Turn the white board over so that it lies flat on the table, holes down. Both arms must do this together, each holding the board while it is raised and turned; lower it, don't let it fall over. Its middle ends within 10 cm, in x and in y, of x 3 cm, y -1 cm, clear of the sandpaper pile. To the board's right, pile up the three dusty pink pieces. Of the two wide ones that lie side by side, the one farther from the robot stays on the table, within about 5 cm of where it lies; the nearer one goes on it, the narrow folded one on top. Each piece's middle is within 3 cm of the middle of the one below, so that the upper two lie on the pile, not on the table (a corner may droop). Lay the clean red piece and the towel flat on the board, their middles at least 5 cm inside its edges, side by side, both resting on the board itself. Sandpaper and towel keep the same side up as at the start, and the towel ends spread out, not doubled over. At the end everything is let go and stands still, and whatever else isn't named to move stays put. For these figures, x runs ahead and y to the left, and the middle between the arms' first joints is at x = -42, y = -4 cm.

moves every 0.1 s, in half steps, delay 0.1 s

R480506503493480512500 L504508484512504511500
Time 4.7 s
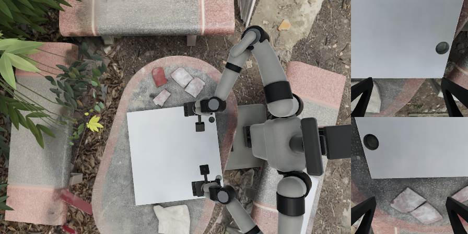C587 R529811272501600503400502493089e576723330 L538813177503600498599497512089e595723130

R460514506487462525500 L505514464524510524500
R453520516487456529500 L516522440525506525500
R454526523488456527500 L518524440525504522500
R453524520487456529500e519486503 L512520443525506525500
R451520519486458531500e509492500 L512520443527506526500
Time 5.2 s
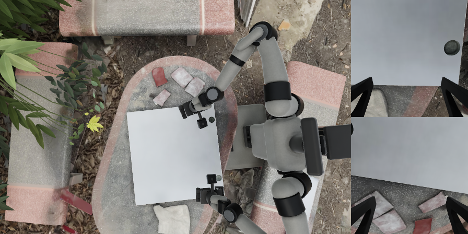C587 R518814272481597487412477459089e582720332 L539817171485597521599515502089e608715128

R452518518488456532500 L515522442527506526500
R455518512487454529500 L516522445526506523500
R454524514485456528500 L516524449526508523500
R443516513486456531500 L513528450527510526500
R451518503484454530500 L509532453526510527500
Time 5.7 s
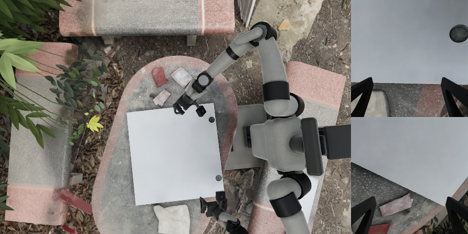C587 R506818276465587464445450433089e581723332 L542822158467582546593537502089e611714128

R452520502482454529500 L509536462527510526500
R451530503484454530500 L507548479522508518500
R452540497484454530500 L502558488512504511500
R468564488487466520500 L499552502510502507500
R482582483490478510500 L497544505508502506500
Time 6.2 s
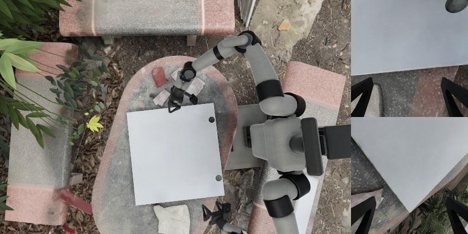C587 R494825278464571439491433427089e572737329 L545833149458568560586551503089e606728125

R498568483494490503500 L497534501
R498546487 L497526501
R495516493e504530500 L494510503
R486500504e507518504 L493502501
L493498501
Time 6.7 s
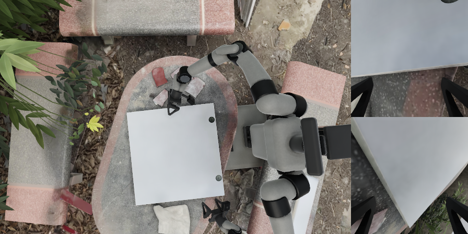C587 R492836274466567434499429430089e568750325 L545840150458566562586552504089e604736125

R508510506 L493498501
R502508508 L493498501
R502504505 L494498499
R500504504 L494498499
R500504504 L497498501
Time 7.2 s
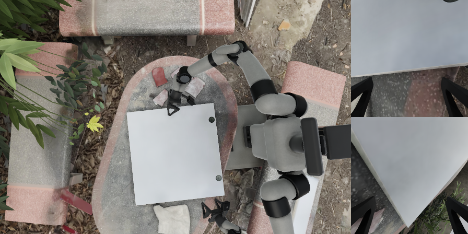C587 R493836274466566433499429430089e568750326 L545840150457566562585552504089e604736125

R500506504
R500506504
R501504503
R500504504
R500506504
R500506504
R500504504
R501504489 L499498515
R503506477 L498498529
R503504472 L507500529
R503506477 L518502517
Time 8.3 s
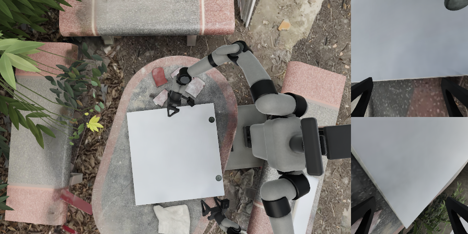C587 R492836272466567434499430429089e568751326 L544839153456565563585553504089e604736125

R506508480e508516502 L526502519
R509508480e508520502 L530502520
R508506481 L544504528
R505506478 L555504534503504495500
R503504477 L557506537506504494500
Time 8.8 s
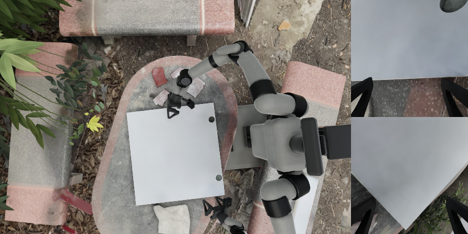C587 R492837271465568436498431428089e570752326 L547838154454566560583555504089e605733125

R501504476 L552506539506502494500
R501502476 L550506542506502494500
R500502475e502524496 L553506546506504494500
R500500475e504524497 L553508546507504495500
R502500471495498497500 L551506545507504495500
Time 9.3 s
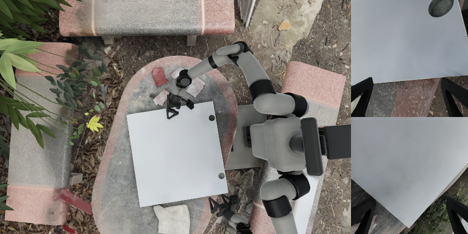C587 R491837270465569437498432427089e570754326 L555838157454566559583555503089e607730125

R505500473495496497500 L542508540506502492500
R505500473495496497500 L535506537506502492500
R503498499495498497500 L516506504507502495500
R500498525494498499500 L504506475507504495500
R510492528495498497500e513504509 L501506476520508497500
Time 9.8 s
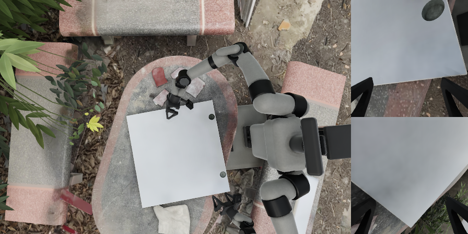C587 R491837270466569436498431428089e570755326 L559838158456565562584554504088e607731126

R516486525500500496500e518496517 L499504481530510500500
R527484514501498494500 L506506494537512499500
R526488516501498494500 L510510503538514497500
R519496515500496491500 L506508501538514500500e503598506
R516504508500494487500 L504508500538512502500e508610515
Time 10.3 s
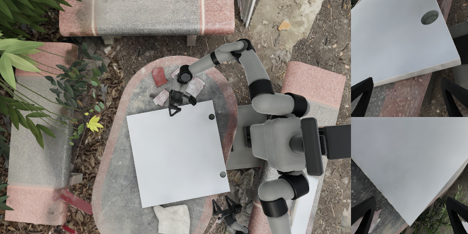C587 R496834274471569433498430429089e572753328 L558838154463545581585553509088e604746126

R510508507500494487500 L524532506530512500500
R504504502499494488500 L531554514523512499500
R498500499498498495500e498518495 L507532517514506503500
R491494500e503514499 L491508513508500502500
R496498500 L490494502
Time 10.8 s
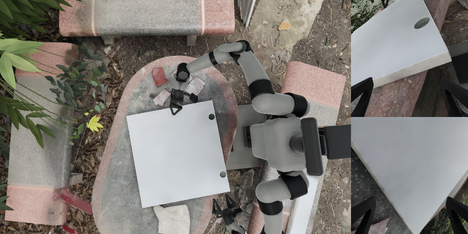C587 R499835275480570432494430429089e571754327 L561844155469527591584552513088e602768132

R505508503 L494496494e509498496
R501506503 Le515500497
R501504503 Le515502497
R501504503 Le515502497
R501504503 Le515502497
R501506503 Le515502497
R501504503 Le515502497
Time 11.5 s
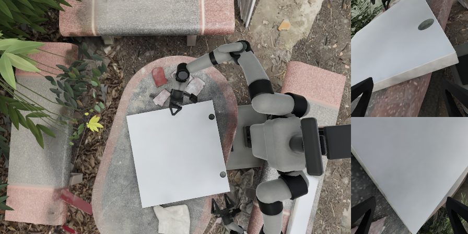C587 R499834274480570431495429429089e572755327 L560843155469526592584553513088e601767132

R501504503 Le515502497
R501504503 Le515502497
R500504500 Le515502497
R500504500 Le515502497
R501504503 Le515502497
R501504503 Le515504497
R501504503 L498504512490494502500
R503504504 L499508524480486503500
R503504504 L485504528485488508500
R503504504 L484508526492496507500
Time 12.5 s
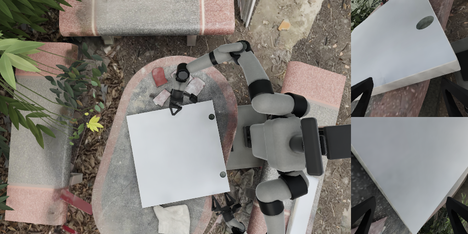C587 R499835274480570432494429429089e572755328 L559844159465532588583555512088e604762129

R503502504 L479514532498498508500
R504502505e510514503 L476514541499498511500e523526503
R503502504e510514503 L482512529501498507500e523522503
R502504505 L497504519
R502506505 L498498508
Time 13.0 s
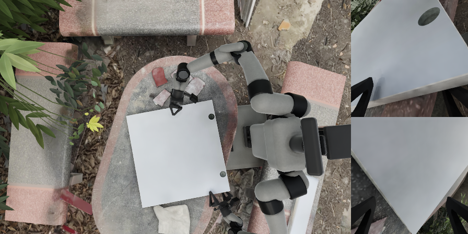C587 R499835274480570431494429430089e573756328 L556847164462534586579560511089e608763129

R499502506 L496498507
R498502504 L496498507
R498502504 L496498507
R498502504 L496500507
R497502505 L496500507
R497502505 L496498507
L494498506
R498500504 L494498506
R498500504 L496498507
R498500504 L496498507
L496498507
L501500507502498501460
L507502508502498501460
L502498508504498502460
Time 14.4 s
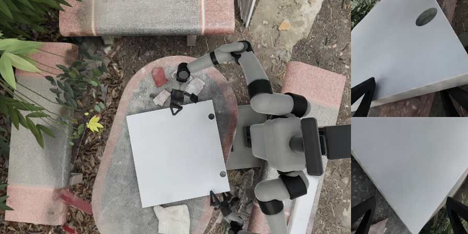C587 R499835275480570431494429429089e573757328 L557847164462534586579560511082e608763129

L502498508504500500460
L501490507504500497460
L501480507
L501472507506498494490e519480490
Re507514499 L502468505506500494490e520478488
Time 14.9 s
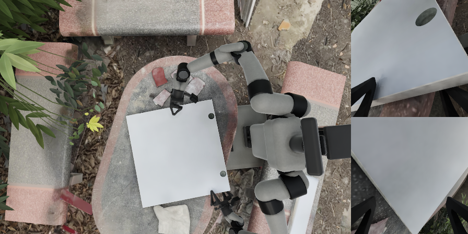C587 R499835275480570431494429429089e573757328 L557846165462534586580559511081e608761128

Re507518499 L500462504504500493490
R506502494 L497456501504500493490
R508504493 L489450494504498493460
R503500495 L484446492502498492460
R502494488495496497500 L483440489501500494460
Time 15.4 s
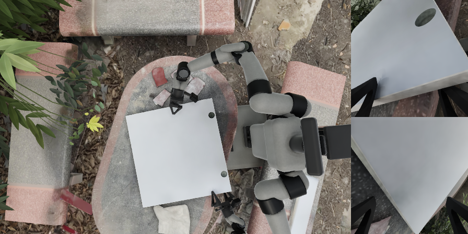C587 R499835276480571432493430429089e574759328 L557838165465536587584554512078e609753125

R503490481489496494500 L480440487
R500490482489496494500 L483454489
R498482478487496495500e497526489 L485460494502500501460
R495478475484496496500e496530486 L487462500504500500460
R501486473485496494500 L487462500504500500460
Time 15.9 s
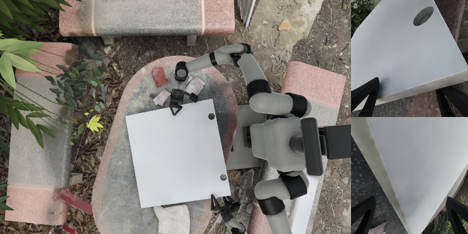C587 R499833274485567427492426433089e573761326 L555830163466538586585551511072e608744124

R511498474487496491500 L487464500504500502460
R505494482490498497500 L488468501
R505488478487496495500e499524486 L487468500
R504484471481494492500e493532478 L487464500
R503492477487496495500 L487466500
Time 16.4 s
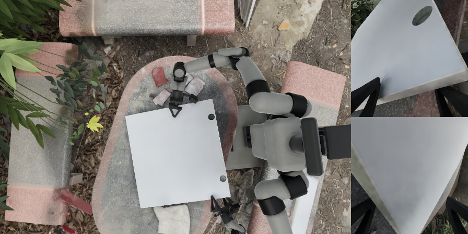C587 R500831270491561421490421440089e572765324 L554827162467539586586551510070e607741124

R506500485493498496500 L488474501
R499494493 L491480504504500502460
R498494495 L491480504504500502460
R501496494 L491480504505500503460
R501496494 L489482503
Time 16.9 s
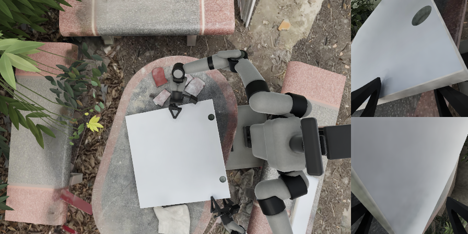C587 R501831268493558419488419442089e571768322 L554825161467539586586551510068e607739124

R499494493 L491482504
R498494495 L491482504
R501496494 L491482504
R501494494 L491482504
R499494493 L491482504
R498496495 L491482504
R501496494 L491484504
R499494493 L494488503
R498494495 L494490503
R500496496 L494490503
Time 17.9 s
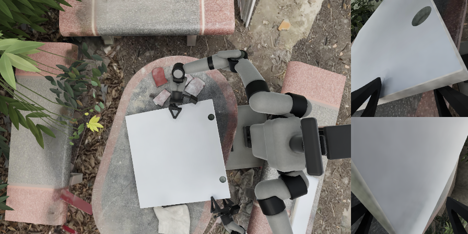C587 R501831268493558419488419442089e571768322 L554824161467538586586550511067e607739124

R501494494 L494490503
R499494493 L494492503
R498494495 L494492503
R500496496 L494492503
R501496494 L494492503
R499494493 L494492503
R498494495 L495492504
R500496496 L495494504
R499494493 L495494504
R499494493 L495494504
R498494495 L495494504
R498494495 L495496504
R499494493 L495496504
R499494493 L495496504
R500496496 L495496504
R499496493 L495494504
R499494493 L495496504
R499494493 L495496504
R500494496 L496496503
R499494493497500501460 L496496503
R499494493497500501460 L496496503
R499496493497500501460 L496496503
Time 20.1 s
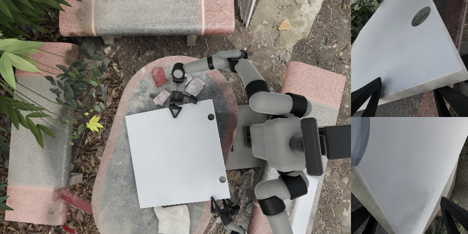C587 R501831268493558419488419443065e571768322 L554824161467538586586551511066e607739123

R499494493497498501460 L496496503
R499494493497498501460 L496498503
R499494493497500501460 L498500504
R499496493497500501460 L498500504
R498482492495500497490 L494486503
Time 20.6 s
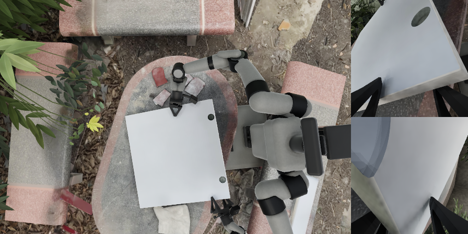C587 R501831268493558419488419443047e571768322 L553823161467537587585551511066e607738123

R495470493494500494490 L492474502
R493464492493500492490 L490464502499498502490
R491462491493502492460 L491464500497498501460
R493462487490502488460 L489464499497496501460
R491460486490502490460 L488462498497496501460
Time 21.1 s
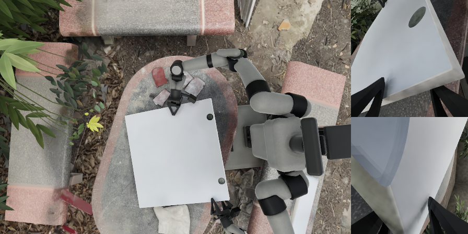C587 R499826269493555417480417447042e569765322 L552815161467537587585552510057e607731124

R489460487490500488460 L486458497496496503460
R487458486489502487460 L484456496495496502460
R486452484485502485461 L480452496495496502460
R486452484485502485463 L478452495495496502460
R485450481486500484465 L476450494494496503460
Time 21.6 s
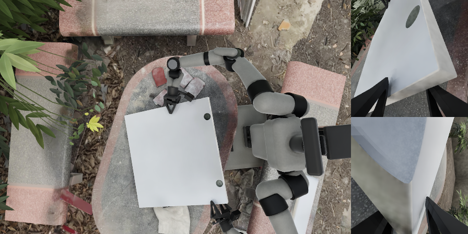C587 R496818270494548413467416456036e564759321 L548803161465538585584554510047e607720125

R483448480484498483466 L472448492494496503460
R482446479484498483467 L468448492494496503460
R480446478484498483469 L466448491493496505460
R478444477486498484470 L463446489493496505460
R479444475487504486471 L460448490493496505463
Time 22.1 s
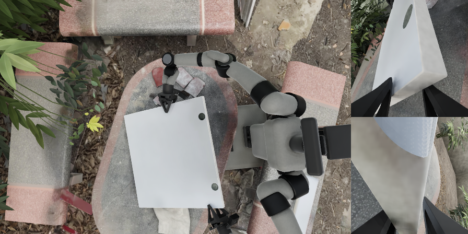C587 R491808269497539408451419468029e555753313 L541789160462539584582557511037e608710128

R487460477490496493472 L473472490495496504465
R486462479489494492474e518550509 L472472492495496504466
R483460480485494485474e529570518 L464464490494496503468
R479450480479498480474e530554520 L456448490494496503468e512482507
R482444479476502476490e526534523 L452440488494496506469e512482507
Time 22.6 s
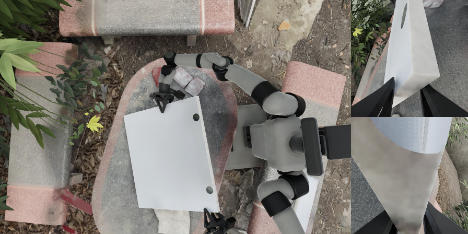C587 R486802268496534406441424474026e553752311 L535779159460541582580559510032e608704130

R496444482478504477476 L459438487494496506470
R507450486485506481478 L468444488495496502472
R527450487490506481479 L487444491494498499474
R539446487491504479479 L497438489494498499475
R554450488493500483490 L511442492496500495476
